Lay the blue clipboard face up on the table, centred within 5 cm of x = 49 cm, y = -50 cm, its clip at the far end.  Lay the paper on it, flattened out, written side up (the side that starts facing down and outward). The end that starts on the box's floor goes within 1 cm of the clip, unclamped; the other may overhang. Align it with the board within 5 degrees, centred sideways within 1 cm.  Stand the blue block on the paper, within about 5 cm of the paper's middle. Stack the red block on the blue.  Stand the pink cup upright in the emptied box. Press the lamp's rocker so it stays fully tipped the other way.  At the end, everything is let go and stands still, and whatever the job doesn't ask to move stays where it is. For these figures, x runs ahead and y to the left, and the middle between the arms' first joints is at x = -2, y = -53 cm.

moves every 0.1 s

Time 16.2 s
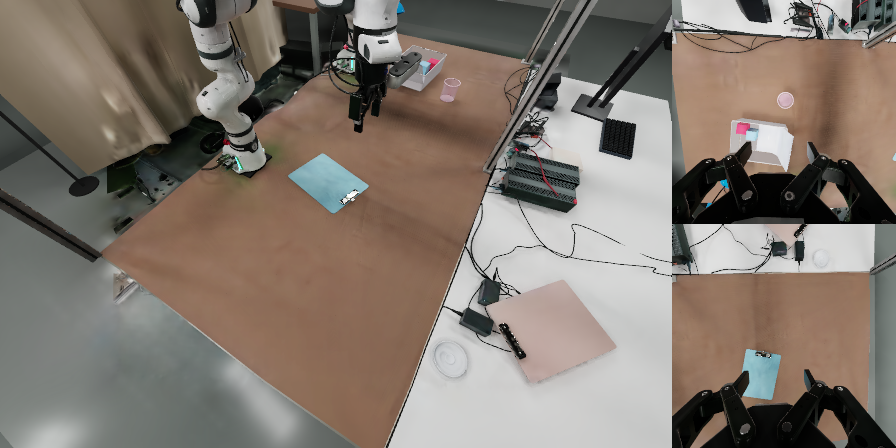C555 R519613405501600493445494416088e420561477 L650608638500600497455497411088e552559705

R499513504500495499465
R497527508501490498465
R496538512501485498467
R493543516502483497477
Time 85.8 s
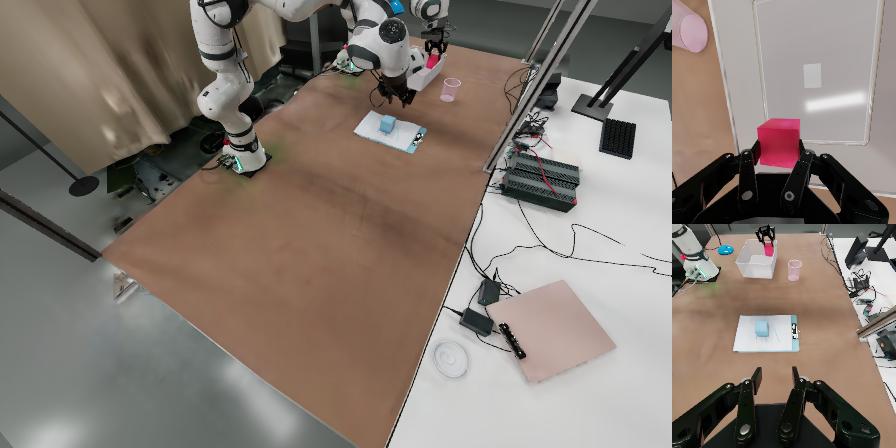C555 R558650492526585546587500451052e426562484 L654704707515599493424516563059e559562709

L481418491496497502490
L475430485496497502490
L472445480497497502490
L469468473498497502490
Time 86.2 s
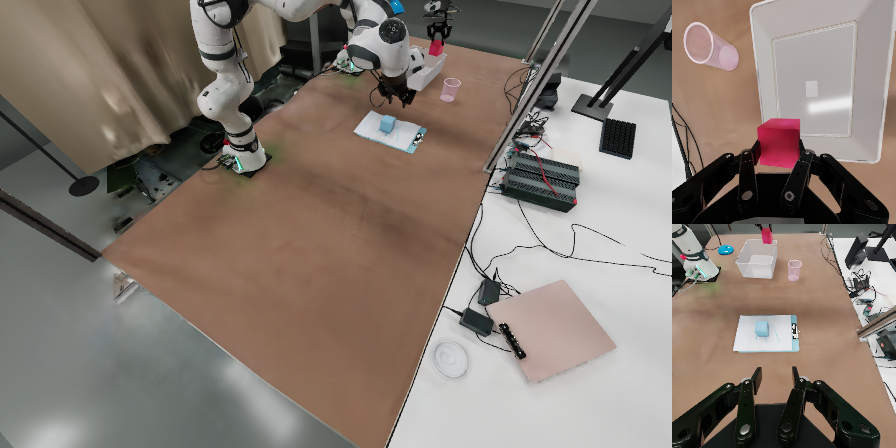C555 R558650492526585546587500451052e426562484 L651683701516598489424519562059e542556725

L468486467499496503490
L468497464501496503490
L469502464502496503490
L471502465502496503490
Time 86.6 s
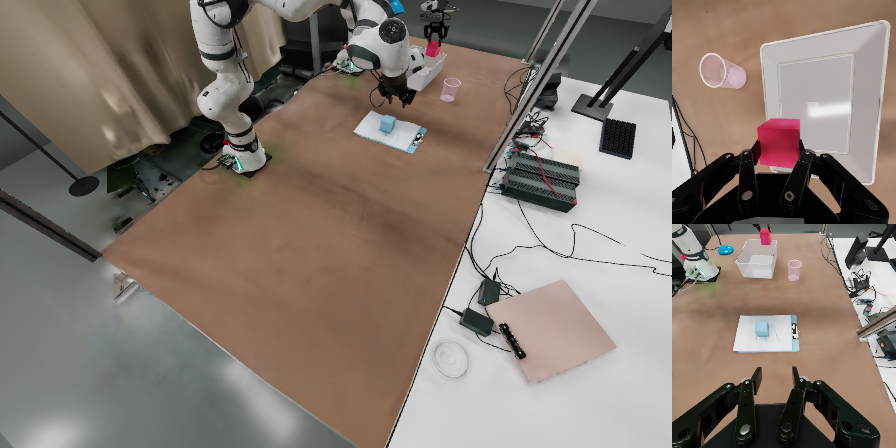C555 R558650492526585546587500451052e426562484 L643681689515598488423519561059e536556728

L472501466502496502490
L473500466502496502490
L474500465502496501490
L474500464502496501490
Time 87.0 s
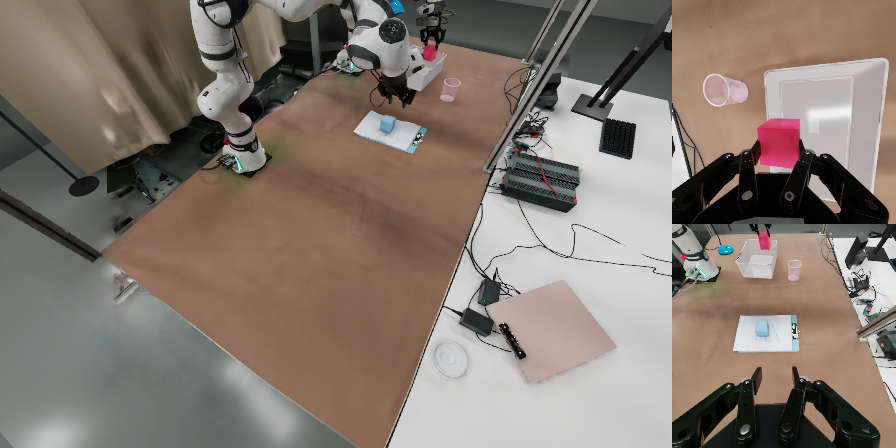C555 R558650492526585546587500451052e426562484 L635681677514598489422518559059e534556727

L474500463501496501490
L475500463501496501490
L476500463501496501490
L476500462501496500490
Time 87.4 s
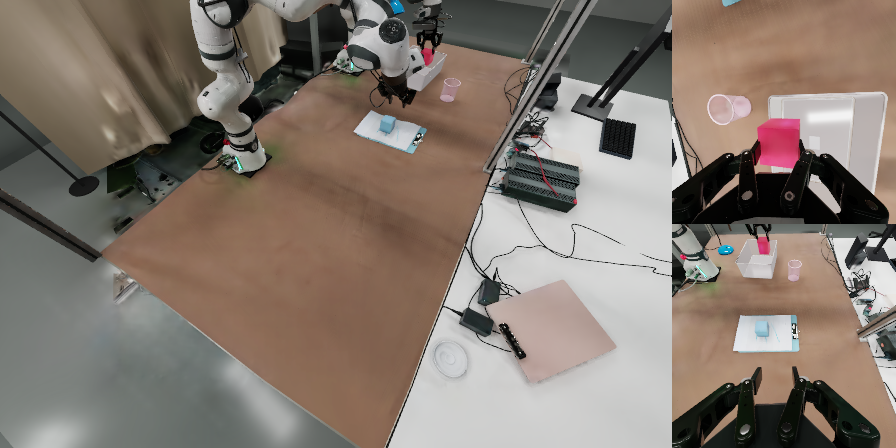C555 R558650492526585546587500451052e426562484 L628681664514598489421518559059e532555725

L476500462502496500490
L476500462502496500490
L477501462502496500490
L478502462502496501490
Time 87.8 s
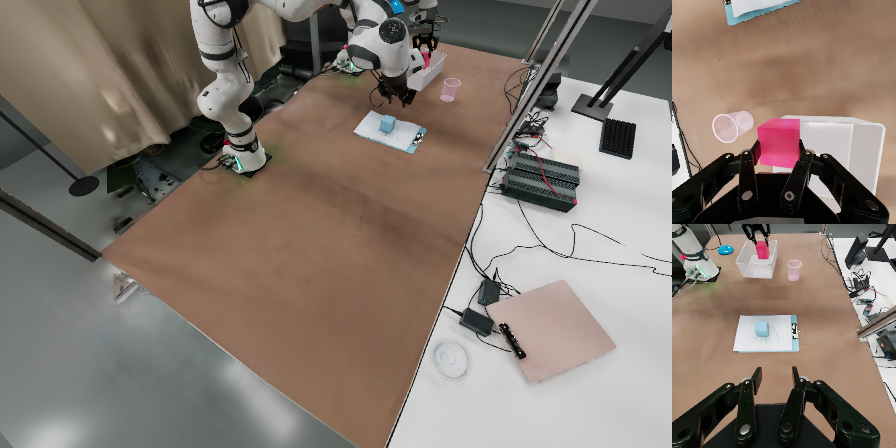C555 R558650492526585546587500451052e426562484 L620680652514598489420518558059e531555723

L479502462502496501490
L481503461502495501490
L482503459502495501490
L483503458502495501490
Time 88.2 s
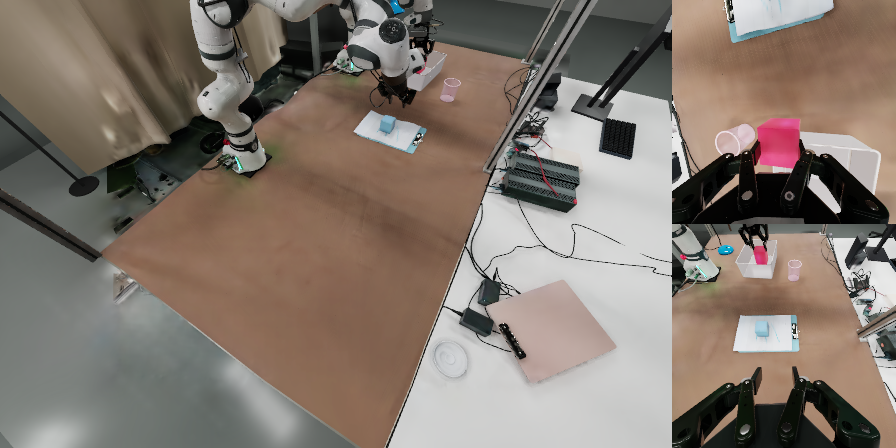C555 R558650492526585546587500451052e426562484 L612680640515598488420519556059e531555721

L484503457502496501490
L484503456502496501490
L484504456503495501490
L484504456503495501490
